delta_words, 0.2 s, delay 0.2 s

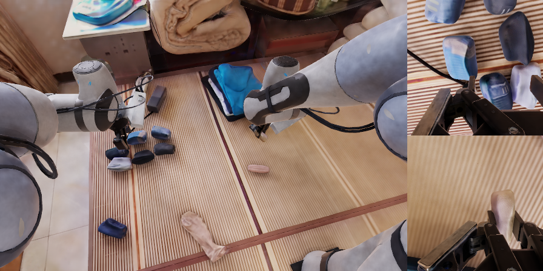R 229 723 505, 1 100 -1, -82 0 -57, 25. L -287 693 454, 0 100 2, 10 2 -100, 71. Camera 794, 0 83 56, 100 0 0

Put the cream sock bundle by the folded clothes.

R right 17 down 29 away 5 tipaway 1 ccw 2 tipleft 1 close 25 L left 4 down 13 away 36 tipnear 2 ccw 2 open 1
